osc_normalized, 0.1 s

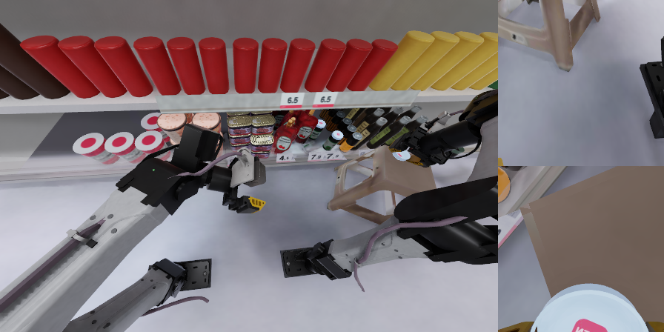R 293 -547 200, 27 -23 -94, -74 -67 -5, 45. L 199 -43 228, -11 -90 -43, -99 11 3, 70. Camera 77 11 572, 48 -8 -87, -9 -100 4

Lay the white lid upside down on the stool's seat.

[0.002, -0.005, -0.018, -0.004, -0.005, 0.000, 0.28, 0.000, 0.002, -0.003, 0.000, 0.000, 0.000, -0.48]
